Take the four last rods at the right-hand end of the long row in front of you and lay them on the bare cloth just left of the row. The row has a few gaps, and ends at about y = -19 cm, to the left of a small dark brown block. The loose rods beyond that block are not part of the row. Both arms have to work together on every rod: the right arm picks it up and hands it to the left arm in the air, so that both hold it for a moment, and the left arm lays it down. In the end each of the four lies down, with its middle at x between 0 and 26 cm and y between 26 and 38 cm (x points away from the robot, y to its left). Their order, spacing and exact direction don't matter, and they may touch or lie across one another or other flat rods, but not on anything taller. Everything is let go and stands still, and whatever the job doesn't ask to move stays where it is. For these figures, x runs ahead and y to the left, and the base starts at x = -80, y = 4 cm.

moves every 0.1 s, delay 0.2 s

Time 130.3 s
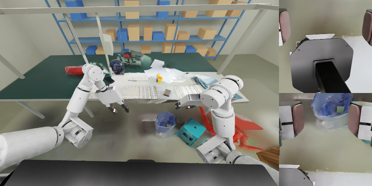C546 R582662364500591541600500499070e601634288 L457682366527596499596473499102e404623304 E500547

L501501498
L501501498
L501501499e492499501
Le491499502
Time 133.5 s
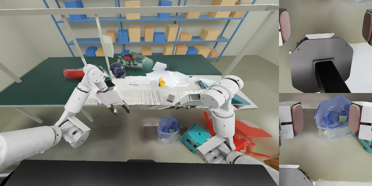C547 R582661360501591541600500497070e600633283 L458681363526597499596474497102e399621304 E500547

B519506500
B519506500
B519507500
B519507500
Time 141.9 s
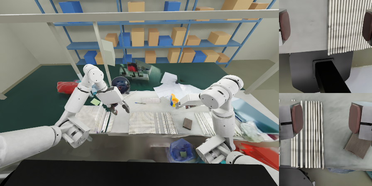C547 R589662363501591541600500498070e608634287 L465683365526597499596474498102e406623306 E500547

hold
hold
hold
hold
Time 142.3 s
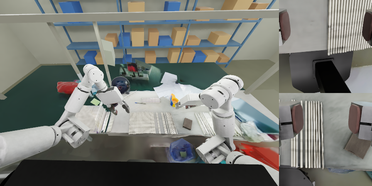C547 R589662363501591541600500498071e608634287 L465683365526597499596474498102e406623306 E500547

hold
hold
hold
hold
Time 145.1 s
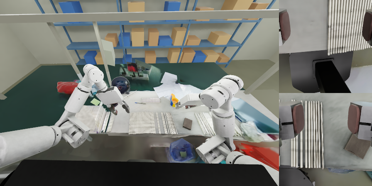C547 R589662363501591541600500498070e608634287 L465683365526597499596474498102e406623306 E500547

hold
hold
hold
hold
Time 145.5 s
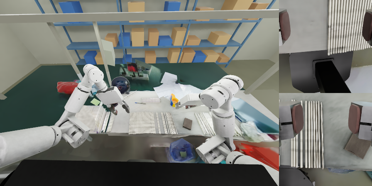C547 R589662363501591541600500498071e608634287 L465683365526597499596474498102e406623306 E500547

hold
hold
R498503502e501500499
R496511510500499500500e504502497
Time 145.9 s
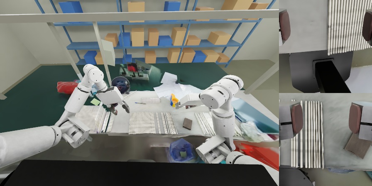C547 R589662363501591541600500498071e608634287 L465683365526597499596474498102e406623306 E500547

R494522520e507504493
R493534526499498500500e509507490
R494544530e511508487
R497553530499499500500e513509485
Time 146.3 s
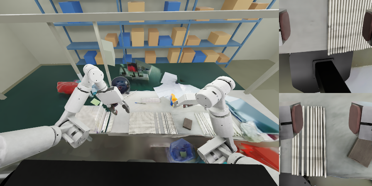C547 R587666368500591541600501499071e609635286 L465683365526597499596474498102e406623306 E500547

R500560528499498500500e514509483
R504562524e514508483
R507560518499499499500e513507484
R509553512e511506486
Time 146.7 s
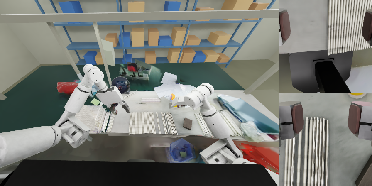C547 R585687382498591541600501503070e614639280 L465683365526597499596474498102e406623306 E500547

R509542508500499499500e509505488
R507526503e506503492
R503510500e502501497
hold
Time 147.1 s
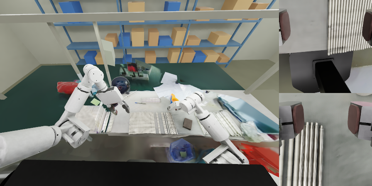C547 R588710389498591541600501504070e619641274 L465683365526597499596474498102e406623306 E500547

hold
hold
hold
hold
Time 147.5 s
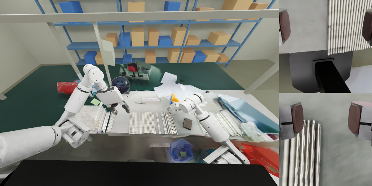C547 R588711388498591541600500504071e619642273 L465683365526597499596474498102e406623306 E500547

hold
R500500501500500500460
R500501501500500500460
R500502501500500500491e512496504
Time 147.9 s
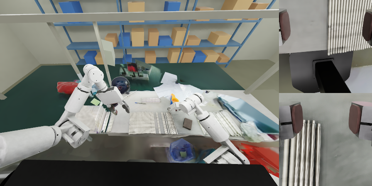C547 R588712388498591541600500504048e619641273 L465683365526597499596474498102e406623306 E500547

R501502501500500500485e515494505
R504502502
R502502502
R500501502
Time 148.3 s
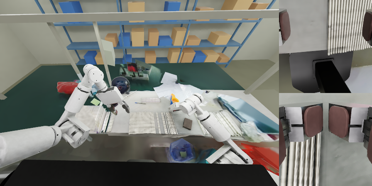C547 R588713389498591540600500505013e623640274 L465683365526597499596474498102e406623306 E500547

R500501502e510495505
R500502502e512494505
R504502502
R502502501
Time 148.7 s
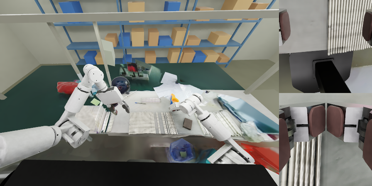C547 R588713389498591540600500505015e624640275 L465683365526597499596474498102e406623306 E500547

hold
R500501501
R501501502e507495504
R501502502e509495505
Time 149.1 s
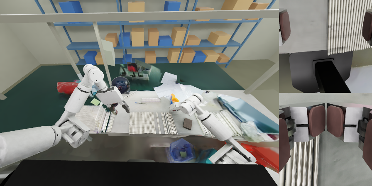C547 R589714390498591541600500505015e626639276 L465683365526597499596474498102e406623306 E500547

R503502502
R501501502
R500501501
R501502501
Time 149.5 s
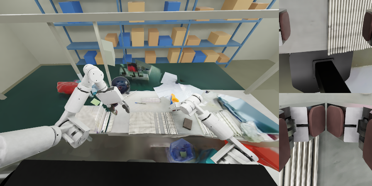C547 R589715391498591541600500505015e628638276 L465683365526597499596474498102e406623306 E500547

R501502502
R500502502
R500502501e505496504
R500502501e506496504
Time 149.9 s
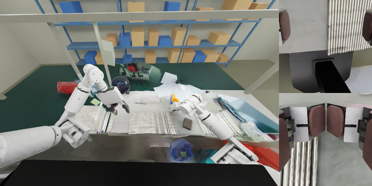C547 R589716391498591541600500505015e628638277 L465683365526597499596474498102e406623306 E500547

R502501502
R501501502
R501501501
R501502501
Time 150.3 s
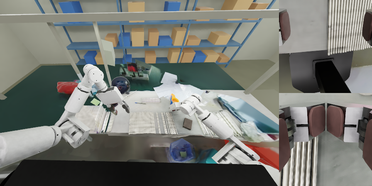C547 R589716392498591541600500505015e630637277 L465683365526597499596474498102e406623306 E500547

R500502502
R500502502
R500501501
R501502501
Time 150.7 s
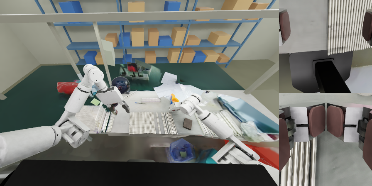C547 R589717392498591541600500505015e630637278 L465683365526597499596474498102e406623306 E500547

R501502502
R501502502e504496504
Re505496504
R502501502
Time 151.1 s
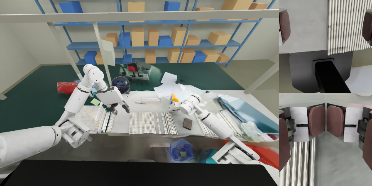C547 R589718393498591541600500505015e630637278 L465683365526597499596474498102e406623306 E500547

hold
R500501501
R500502500
R500502500
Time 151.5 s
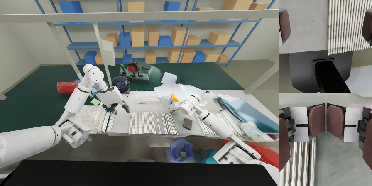C547 R589718393498591541600500505015e631636278 L465683365526597499596474498102e406623306 E500547

R501502501
R501503501
hold
hold
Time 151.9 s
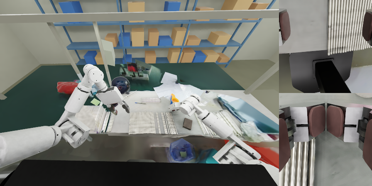C547 R590719394498591541600500505015e631636278 L465683365526597499596474498102e406623306 E500547

R500501500
hold
R500501500
R500502500
hold
R500502500
hold
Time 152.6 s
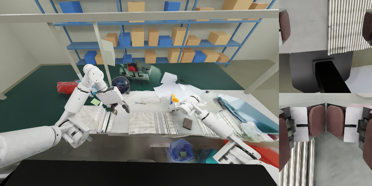C547 R590720394498591541600500505015e631636278 L465683365526597499596474498102e406623306 E500547

R500501500
R500501500
R500502500
R500502500
R500500500
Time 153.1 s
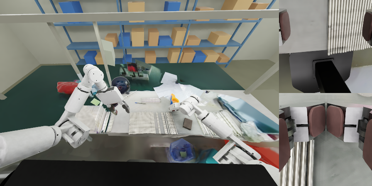C547 R590721394498591541600500505015e631636278 L465683365526597499596474498102e406623306 E500547

hold
R500500500
R499499499
R500498499
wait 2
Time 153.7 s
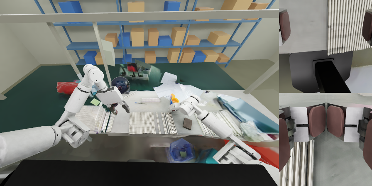C547 R590721394498591541600500505015e631636278 L465683365526597499596474498102e406623305 E500547

hold
R499499498 L499502499500499500460
R499497497 L499504499500499500460
R499498493 L499506498500499500496
R500499491 L498506498500499500483
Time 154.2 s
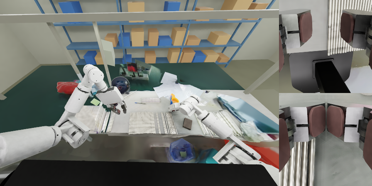C547 R589720393498591541600500505015e631636278 L465683365526597499597474499056e406623305 E500547

R502500489 L498506498500500500513e491503498
R503501488 L498506498e490502498
R503501486 L497506499500499500500
R501500485 L498505499
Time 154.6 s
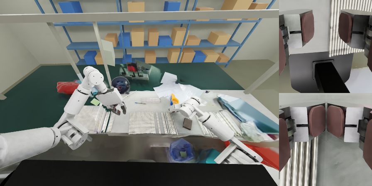C547 R589720389498591541600500505015e632637275 L464686365526597500597474500045e404625304 E500547

R500500490 L499503498
R501501490 L499503498
R501500487 L499504499500499500507
R501501489 L499504499
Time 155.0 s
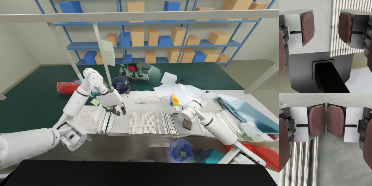C547 R589720384498591541600500505015e633639271 L464687364526596500596474500046e403626303 E500547

R501501489 L499504499
R501500487 L498505499500500500507
R501500490 L499504499
R501500490 L499503499
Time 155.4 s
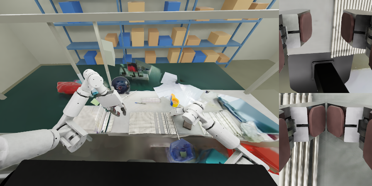C547 R589720380498591541600500505015e635640268 L463689363526596500596474501049e403627302 E500547

R501500487 L498504498500499500506
R501501489 L499504498
R501501489 L499504499
R501500487 L499504499
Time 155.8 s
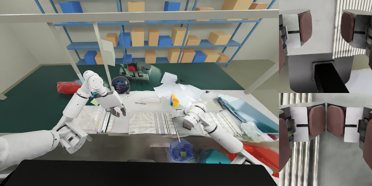C547 R590720375498591541600500505015e636641264 L463691363526596500596474502046e402628301 E500547

R500500489 L499504499500499500505
R500500492 L499504499
R501500493 L498505498
R501496497 L499503499500500500507
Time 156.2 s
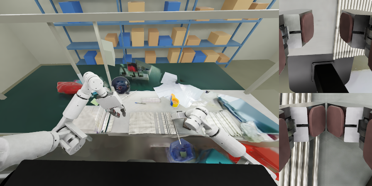C547 R590720371498591541600500505015e637642261 L463692363527596501596473503044e402629300 E500547

R500492500e494502499
R500490501e492503500
R498491501 L500499500500500500507
R499492501
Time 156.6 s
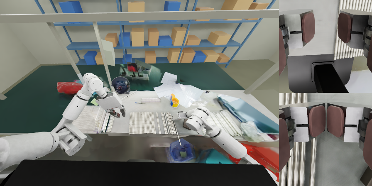C547 R591718369498592540600500504015e637642260 L462694362527596501596473503045e401630299 E500547

R500493501
R500495501 L499500500500500500507
R500495501500500500532
R500495500500500500532
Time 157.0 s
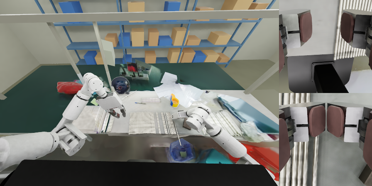C547 R591715370498591540600500504015e636642261 L462694362527596501596473503048e401630299 E500547

R500495501500500500511 L500499500500500500506
R500495501e493503499
R500495500e492503498
R498496500 L500499500500500500505
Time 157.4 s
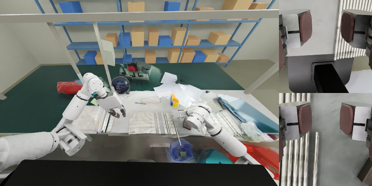C547 R591713370498591540600500504047e635642262 L462694362527596501596473503046e401630299 E500547

R499497500
R500497500
R500497500
R500497500 L500500500500500500505
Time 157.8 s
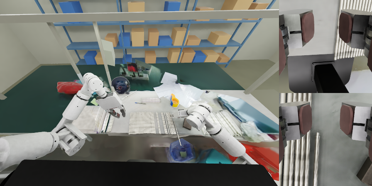C547 R591712370498592540600500504047e633643262 L462694362527596501596473503044e401630299 E500547

R500497500
R500497500e493503497
R500498500e493503497 L500499500500500500505
R498498500
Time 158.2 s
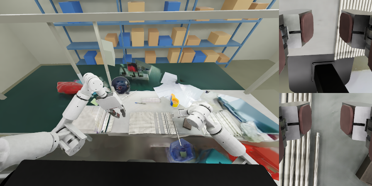C547 R591710370498591541600500504048e633643262 L462694362527596501596473503047e401630299 E500547

R500498500
R499497500 L500500500500500500507
R500497500
R500497500
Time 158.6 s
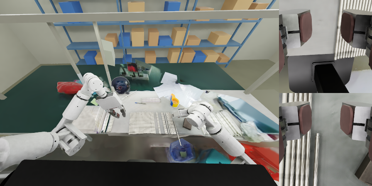C547 R591710370499591540600500504047e631643262 L462693362526596501596474503049e401630299 E500547

L500500500500500500506
hold
hold
hold
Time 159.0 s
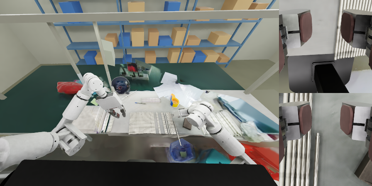C547 R591709370498591540600500504047e631643262 L462693362526596501596474503046e401630299 E500547

hold
hold
hold
L500499500500500500505
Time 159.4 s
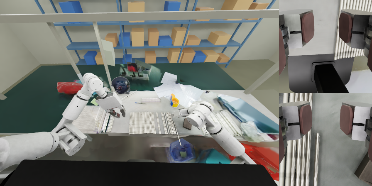C547 R591709370498591540600500504046e631643262 L462693362526596501596474503044e401630299 E500547

hold
hold
L500500500500500500505
hold
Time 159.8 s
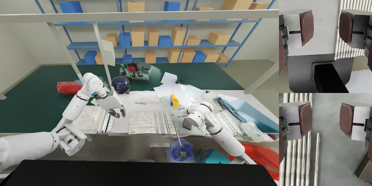C547 R591709370498591540600500504045e631643262 L462693362526596501596474503047e401630299 E500547

hold
L500500500500500500507
hold
hold
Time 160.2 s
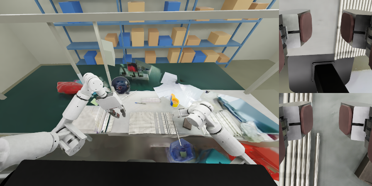C547 R591709370498591540600500504045e631643262 L462693362526596501596474503047e401630299 E500547

L500500499500500500507
hold
hold
L500499500500500500507
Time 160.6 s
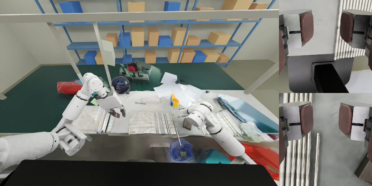C547 R591709370498591540600500504046e631643262 L462693362527596501596473503044e401630299 E500547

hold
hold
L500500500500500500506
hold
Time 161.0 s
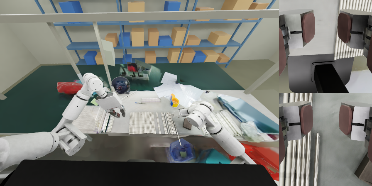C547 R591709370498591540600500504046e631643262 L462693362527596501596473503045e401630299 E500547

hold
L500500500500500500505
hold
hold
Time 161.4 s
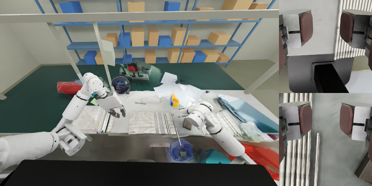C547 R591709370498591540600500504047e631643262 L462693362527596501596473503048e401630299 E500547

R499503491497500500500e500500500
R496512465490501501500e499500501 L500499500500500500505
R494517437483502501500e497500502
R495515418478502500500e496499504
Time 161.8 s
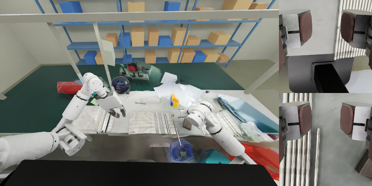C547 R591711366498593536600500504048e631643262 L462693362527596501596473503047e401630299 E500547

R497509415478501499500e496499505 L500500500500500500507
R500502428482499498500e496499504
R501498455488499499500e497499503
R500498484496500500500e499499502 L500500500500500500507
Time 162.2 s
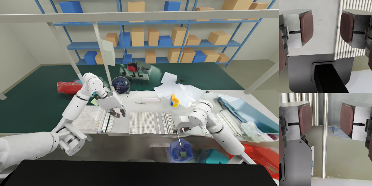C547 R589716332499600507600501502047e630643264 L462693362527596501596473503044e401630299 E500547

R500499498
hold
L500500500500500500506
hold
